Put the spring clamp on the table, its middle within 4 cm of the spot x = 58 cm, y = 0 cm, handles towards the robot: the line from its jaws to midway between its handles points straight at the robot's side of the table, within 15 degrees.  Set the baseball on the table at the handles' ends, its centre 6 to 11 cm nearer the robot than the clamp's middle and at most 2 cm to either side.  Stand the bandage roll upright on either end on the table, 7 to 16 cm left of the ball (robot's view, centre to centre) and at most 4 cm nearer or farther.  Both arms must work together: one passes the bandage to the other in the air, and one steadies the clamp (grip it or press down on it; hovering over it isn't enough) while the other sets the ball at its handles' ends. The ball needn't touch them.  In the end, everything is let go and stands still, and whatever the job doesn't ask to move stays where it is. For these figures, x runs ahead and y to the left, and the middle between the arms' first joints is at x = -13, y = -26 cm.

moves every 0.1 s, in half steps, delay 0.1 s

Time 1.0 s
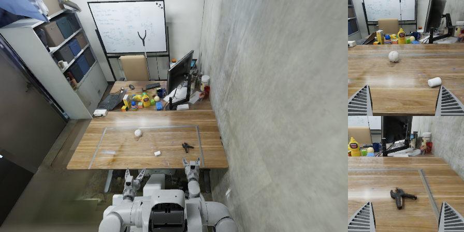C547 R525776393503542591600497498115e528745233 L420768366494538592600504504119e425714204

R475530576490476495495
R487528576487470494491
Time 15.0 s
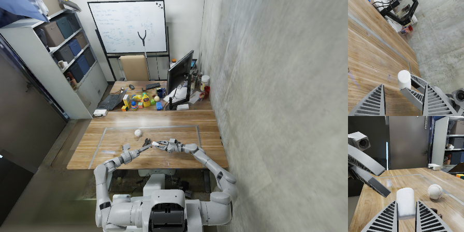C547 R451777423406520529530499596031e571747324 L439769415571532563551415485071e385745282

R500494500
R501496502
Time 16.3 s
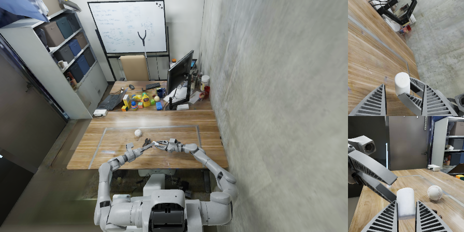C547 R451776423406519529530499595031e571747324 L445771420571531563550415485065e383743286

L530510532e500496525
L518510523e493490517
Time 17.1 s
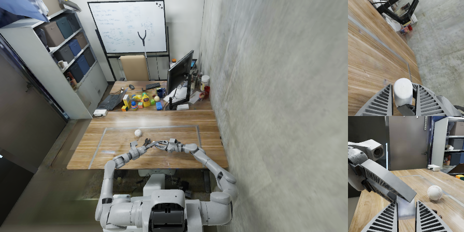C547 R451776423406519529530499595031e571747324 L451773426571531564550415486034e383743290

L502502499500500500494
L502502499500500500494
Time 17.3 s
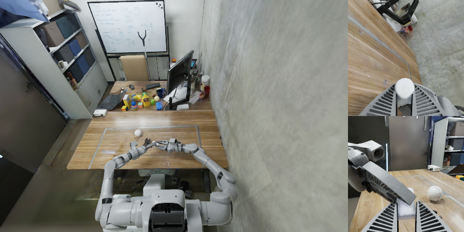C547 R451775424406519529530499595031e571747324 L451773426571531564550415486026e383743290

L502502499501500502493
hold
L502502499500500500504
hold
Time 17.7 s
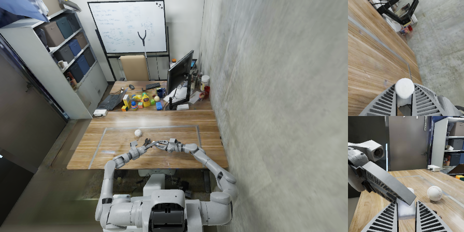C547 R451775424406519530530499595031e571747324 L451773426571531564551415485026e383743290

L499502498500500500490
R499500498500500500527 L501500497
R499500498500500500527 L499500498500500500504
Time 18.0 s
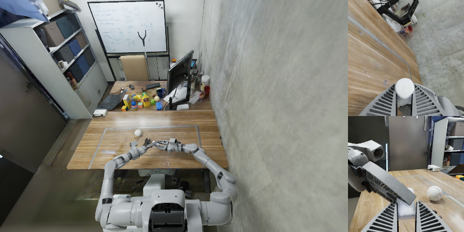C547 R451775424406519530530499595034e571747324 L451773426570531564550415485026e383743290

R499500498500500500520 L500500500
hold
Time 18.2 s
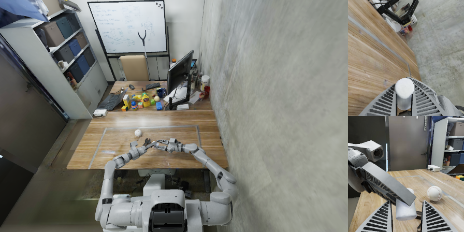C547 R451775424406519530530499595054e571747324 L451774426571531564550415485026e383743290

hold
L500500500500500500490
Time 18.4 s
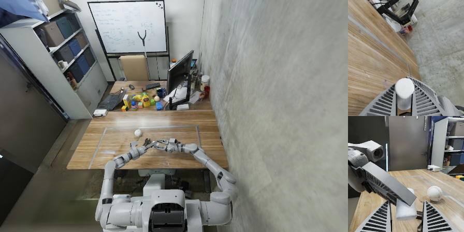C547 R451775423406519530530499595056e571747324 L451774426571531564550415485026e383743290

hold
R513498502 L500500500500500500504
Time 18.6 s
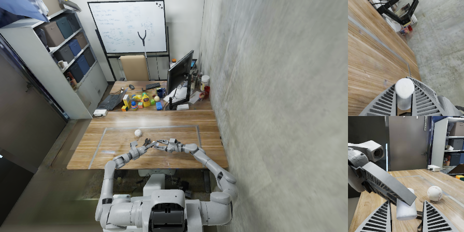C547 R451775423406519530530499595056e571747324 L451774426571531564550415485026e383743290

R526494502
R549488502 L490504501502500506500
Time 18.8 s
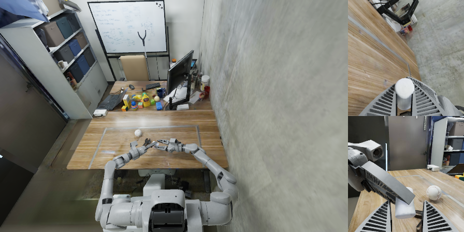C547 R453775424407519530530499595056e572746324 L451774426571531564550415485026e383743290

R566484501 L479506501503500509500
R559488501 L452512501506500523490e468466494
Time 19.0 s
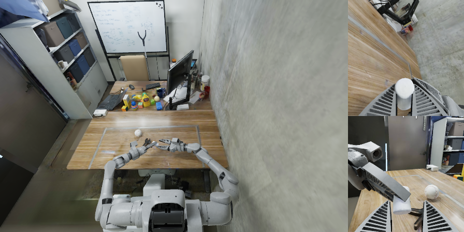C547 R458774424407519530530499595056e575746323 L450774426570532564552416485026e382742290

R542490499 L428518505510500535490e459456491
R518492498 L406524508515500546504
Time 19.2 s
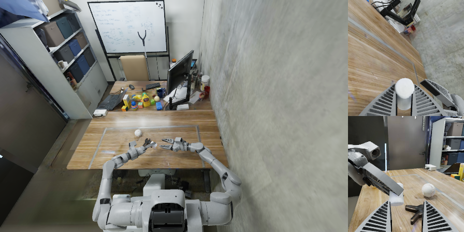C547 R463773425407520530531499595056e578745322 L445776426567537565559421483026e380739289

R506494498 L399526506516500549500
R499496496 L392524506517500551500
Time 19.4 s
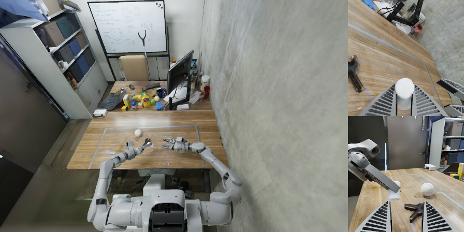C547 R465773425407520530531499595056e579744322 L436779426560544566571433479026e376735288

R499496496 L394524506517500551500
R497494497 L394526506516500549500
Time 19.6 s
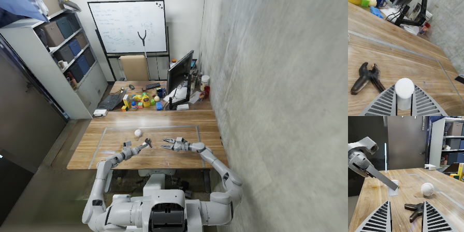C547 R465773425407520530531499595056e579744322 L425782427552550569582449476026e373730285

R497494499 L398528504515500550490
R499496498 L409536505513500544490
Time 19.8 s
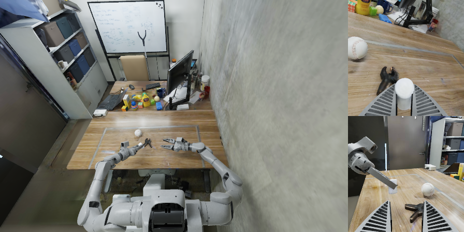C547 R465773424407520530530499595056e579744322 L415785428542555572590465473026e370727283

L420544508513500540504
L439562508510502530500
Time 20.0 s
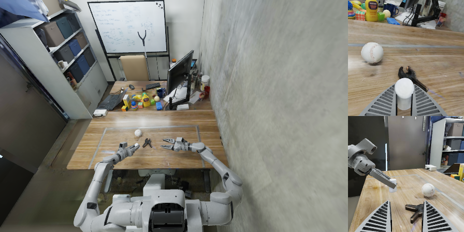C547 R465773424407519530530499595056e579744322 L406789429533557575594481472026e369724282

L450572508508500525500
L463566510506500517500
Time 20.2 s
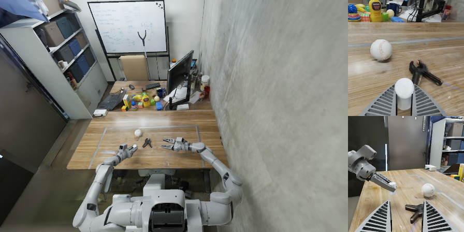C547 R465773424407519530530499595056e579744322 L400796429528558577595492471026e369724282

L476558510504500511500
L487538511504500505500e513524508
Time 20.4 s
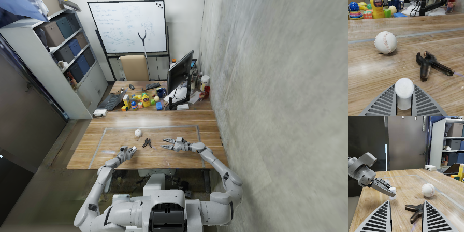C547 R465773424406519530530499595056e579744322 L397804429524559577596498471026e370726282

L494520508e511520503
L499510504
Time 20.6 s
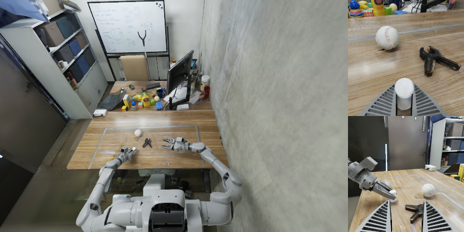C547 R465773424406519530530499595056e579744322 L396807430523559578596500471026e371728283

L501506502
hold
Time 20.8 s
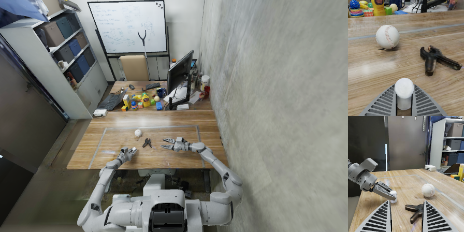C547 R465773424406519530530499595056e579744322 L396808430524558578596500471026e371729283

hold
L501500502500500500540
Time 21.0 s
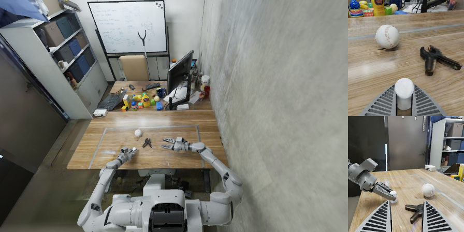C547 R465773424406519530530499595056e579744322 L396808430524558578596500471026e372729283

L501500502500500500540
L498500501500500500525
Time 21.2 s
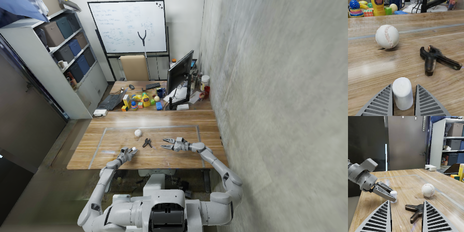C547 R465773424406519530530499595056e579744322 L396808431524558578596500471050e372729283

hold
hold
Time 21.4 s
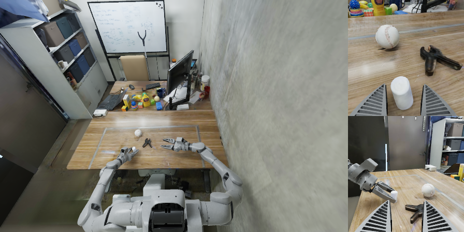C547 R465773424406519530530499595056e579744322 L396808431524558578596500471063e372729284

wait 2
L499492496
L497486491
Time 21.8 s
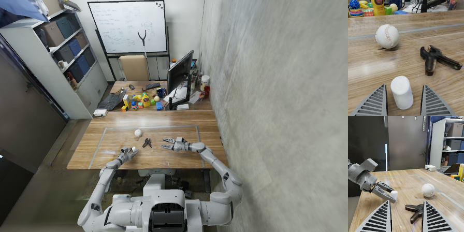C547 R465773424406519530530499595056e579744322 L396808431524558578596500471063e372729283

L492470475
L491460461
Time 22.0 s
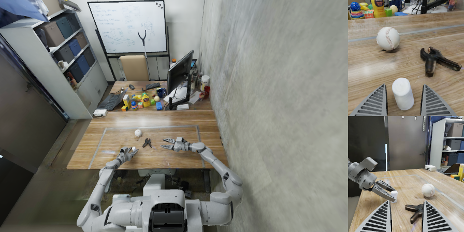C547 R465773424406519530530499595056e579744322 L395806430524557578596500471063e371728282

L491450467498500501510
L496446480497500499510
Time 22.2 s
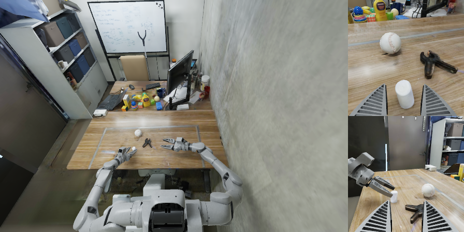C547 R465773424406519530530499595056e579744322 L393800427523557579596500471065e369725278

L501456542499492498521
L506472593500486500517
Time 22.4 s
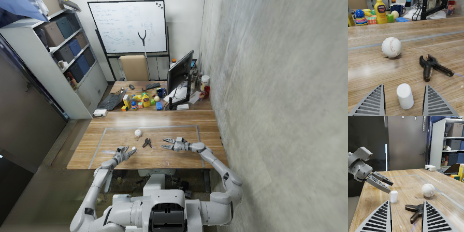C547 R465773424406519530530499595056e579744322 L393796427523558579596500472075e369723278

L506474633504482499521
L500472652506478498514
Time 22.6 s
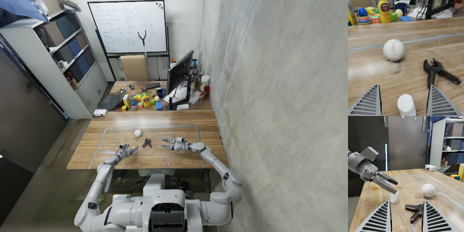C547 R465773424406519530530499595056e579744322 L394796436519559579597500477089e370726286

L499476642506478498517
L501474630508480497511e554530604
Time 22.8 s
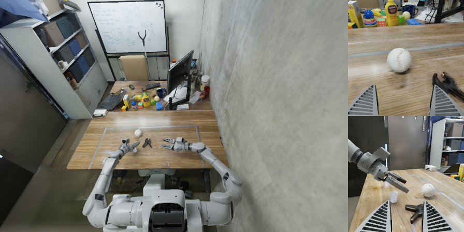C547 R465773424406519530530499595056e579744322 L394796449513558581599500484100e374729297

L503480592506486498509e544520574
L509488558503492497505
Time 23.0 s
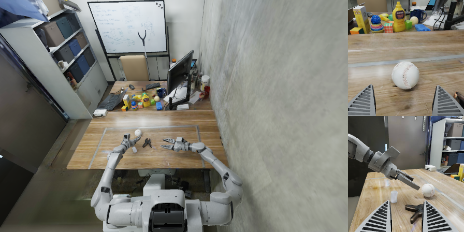C547 R465773424406519530530499595056e579744322 L394794461508556582600500490108e379732306

L503494527
L501498508
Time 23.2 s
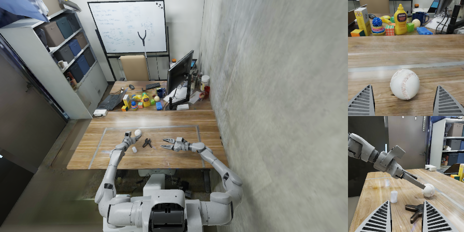C547 R465773424406519530530499595056e579744322 L394793465506555583600500493110e381732310

hold
hold
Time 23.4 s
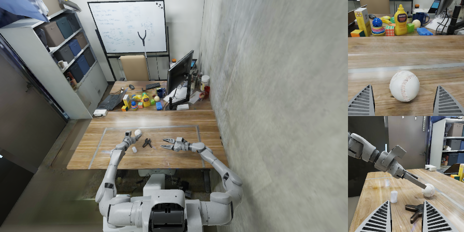C547 R465773424406519530530499595056e579744322 L395793466506555583600499493110e381732311

hold
R492506507499504496500 L497504505
R483512512496506495500 L499510509
R461530528492514488488 L503520520
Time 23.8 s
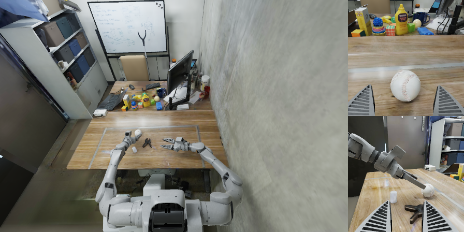C547 R464773425407520531532500595056e579744322 L394794466506555583600500493110e382732312

R442542541490522482488 L506526530
R422550549489528479478 L507532540500500500493
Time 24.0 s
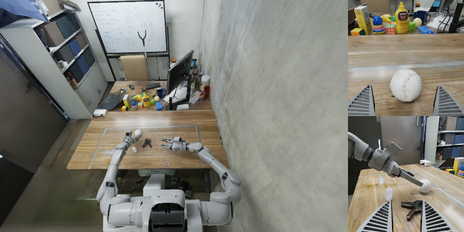C547 R461777429410526536538501593047e576745323 L394797468506556583600500493110e383732314

R409556556485530475487 L505536547502500499493
R401558558485532473479 L507532546501500497493
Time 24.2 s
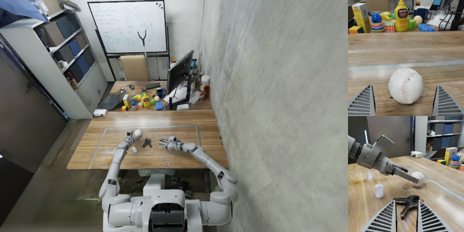C547 R453783434417534544548502588032e570746326 L394801472505556583600501493106e385732318

R400554561485532473487 L505526540
R403554556485530475484 L504514530
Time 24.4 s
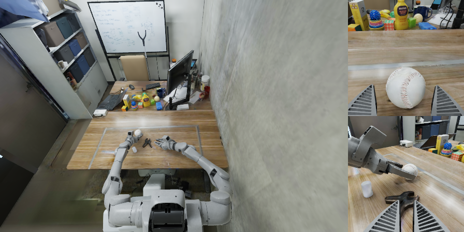C547 R445790441427545552559502581018e558746330 L395805476506556583600500493103e388731323

R406552553486528477493 L504506520
R422550539491518484492 L504500511502500499460
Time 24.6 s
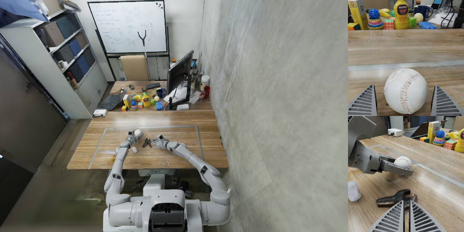C547 R437796447437553557568502574005e543743334 L395807478506556583600500493102e390730326

R436546528497508491500 L504500505500500500460
R465538520501504496500 L503500501500500500478
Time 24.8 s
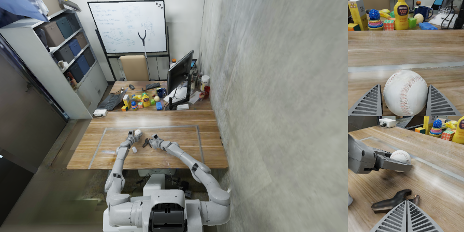C547 R430802450443558558572501570000e530739336 L395807479506555583600500494079e391730327

R480528509 L500498500500500500485
R492522503 L500500500500500500485
